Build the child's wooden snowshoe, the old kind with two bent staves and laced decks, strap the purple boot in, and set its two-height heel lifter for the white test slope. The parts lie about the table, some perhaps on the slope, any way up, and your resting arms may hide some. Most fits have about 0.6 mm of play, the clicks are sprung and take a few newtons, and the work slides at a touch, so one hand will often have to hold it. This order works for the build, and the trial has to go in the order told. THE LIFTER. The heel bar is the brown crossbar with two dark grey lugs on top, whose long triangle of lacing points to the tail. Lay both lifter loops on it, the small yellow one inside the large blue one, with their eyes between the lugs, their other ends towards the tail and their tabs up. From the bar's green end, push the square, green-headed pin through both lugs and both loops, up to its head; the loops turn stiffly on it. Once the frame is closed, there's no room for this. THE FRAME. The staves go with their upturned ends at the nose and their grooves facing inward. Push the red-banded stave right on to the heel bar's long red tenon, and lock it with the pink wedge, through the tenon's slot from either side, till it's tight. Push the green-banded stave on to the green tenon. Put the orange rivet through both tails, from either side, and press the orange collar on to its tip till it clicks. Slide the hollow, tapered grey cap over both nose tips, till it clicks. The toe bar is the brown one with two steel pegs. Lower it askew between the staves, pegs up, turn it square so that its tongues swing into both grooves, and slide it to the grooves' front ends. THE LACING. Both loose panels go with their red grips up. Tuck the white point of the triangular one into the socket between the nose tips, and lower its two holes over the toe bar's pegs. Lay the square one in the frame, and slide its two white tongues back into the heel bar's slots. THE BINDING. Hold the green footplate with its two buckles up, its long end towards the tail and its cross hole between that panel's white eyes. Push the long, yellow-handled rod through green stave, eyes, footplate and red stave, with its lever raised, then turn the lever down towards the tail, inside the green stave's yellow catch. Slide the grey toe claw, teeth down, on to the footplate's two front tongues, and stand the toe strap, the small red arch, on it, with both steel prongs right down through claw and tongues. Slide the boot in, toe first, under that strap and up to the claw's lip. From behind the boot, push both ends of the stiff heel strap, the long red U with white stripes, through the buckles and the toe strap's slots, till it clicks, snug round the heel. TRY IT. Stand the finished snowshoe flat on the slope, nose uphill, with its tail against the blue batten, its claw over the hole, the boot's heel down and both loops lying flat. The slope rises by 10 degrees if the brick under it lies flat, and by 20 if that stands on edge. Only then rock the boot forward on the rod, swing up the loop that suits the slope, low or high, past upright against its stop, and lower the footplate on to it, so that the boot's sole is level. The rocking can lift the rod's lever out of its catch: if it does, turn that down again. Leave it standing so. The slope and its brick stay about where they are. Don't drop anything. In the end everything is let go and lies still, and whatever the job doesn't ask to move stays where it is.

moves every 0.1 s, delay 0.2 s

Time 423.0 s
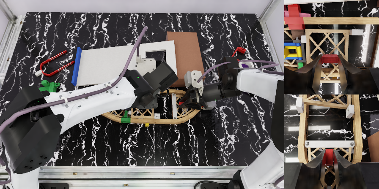C563 R537674326412548500501501600013 L507671327507586550600494497028

L506505503497499493490
L505507500497499495490
L504507500497499495490
L504507500497499495490
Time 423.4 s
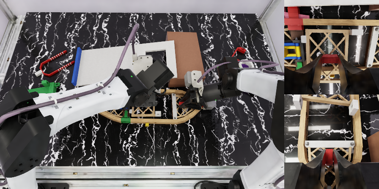C563 R537674326412548500501501600013 L507669328511586550599488498028

L503507501497500496490
L501505501498500498490
L501504501
L501504499
